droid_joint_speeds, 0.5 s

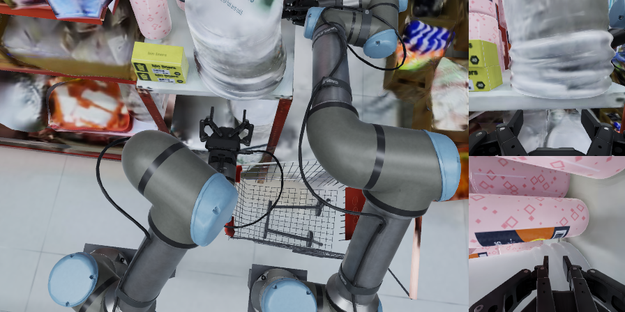R joints -92 -133 -67 -69 159 1, 763 -160 87, 6 92 -38, -3 -38 -93, 27. L joints -123 -137 -127 78 125 -3, 496 -51 -15, 100 2 -6, 2 -100 0, 88. Camera 88 -114 893, 28 3 -96, 12 -99 0

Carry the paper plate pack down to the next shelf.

[0.01, 0.00, -0.02, 0.05, 0.00, 0.03, 0.70, 0.00, 0.00, 0.00, 0.00, 0.00, 0.00, 0.00]
